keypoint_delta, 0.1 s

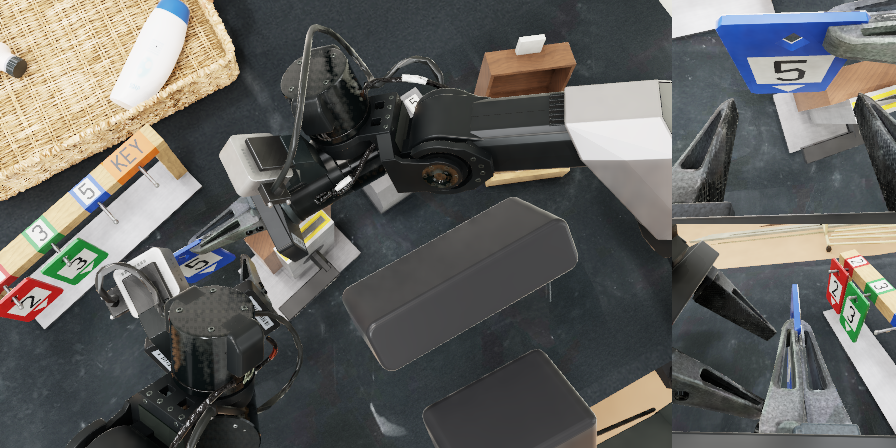R -120 577 106, -86 19 -47, -45 13 88, 4. L -118 617 70, -19 73 66, 86 -20 47, 74. Camera 817, 0 98 21, 100 0 0

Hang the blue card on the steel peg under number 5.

R500500500498500504502499496 L500498501503499503495500499
